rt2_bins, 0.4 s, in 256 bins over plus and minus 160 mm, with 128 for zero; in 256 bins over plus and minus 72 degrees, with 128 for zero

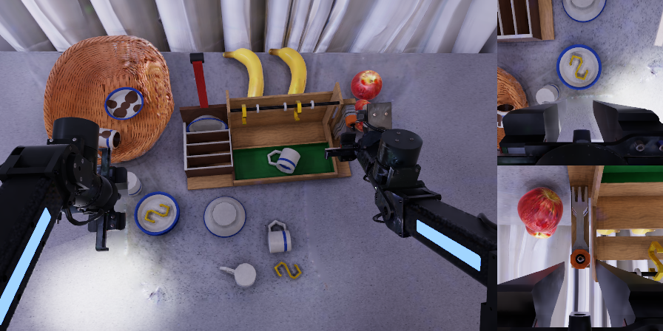R 507 -247 139, 86 1 -51, 0 100 1, 34. L 377 223 154, 12 -10 -99, -99 2 -12, 35. Camera 156 18 804, 40 -5 -92, -9 -100 1

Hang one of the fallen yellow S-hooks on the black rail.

0 65 117 150 140 128 110 149 147 92 97 151 138 159 126
